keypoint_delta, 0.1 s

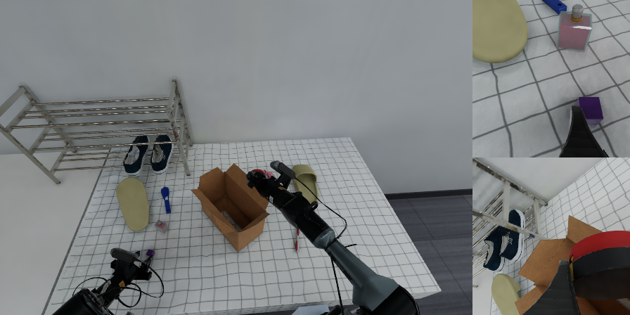R 73 621 463, -39 48 79, 74 68 -5, 60. L -329 867 293, 23 59 77, 96 -1 -28, 46. Camera 926, 1 74 67, 100 -1 0

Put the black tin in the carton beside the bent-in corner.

R501499503532531498471478498 L500500500495500501504500499
